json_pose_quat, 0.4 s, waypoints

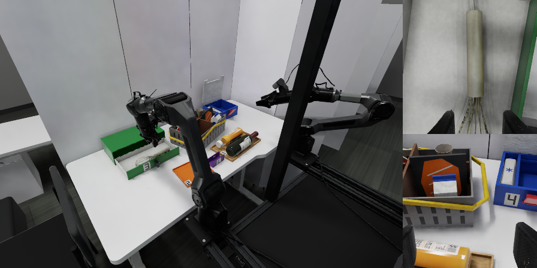R 215 -244 249, 89 26 -38, 28 -96 -2, 65. L 427 269 114, 12 -23 -96, -98 -17 -8, 31. Camera -306 599 662, 64 -55 -54, -65 -76 0
{"right": {"position": [0.215, -0.244, 0.249], "rotation": [0.086, -0.822, -0.111, -0.552], "gripper": 0.065}, "left": {"position": [0.427, 0.269, 0.114], "rotation": [0.049, 0.756, -0.641, 0.124], "gripper": 0.031}}

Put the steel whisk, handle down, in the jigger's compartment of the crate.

{"left": {"position": [0.436, 0.248, 0.058], "rotation": [0.049, 0.756, -0.640, 0.133], "gripper": 0.032}}
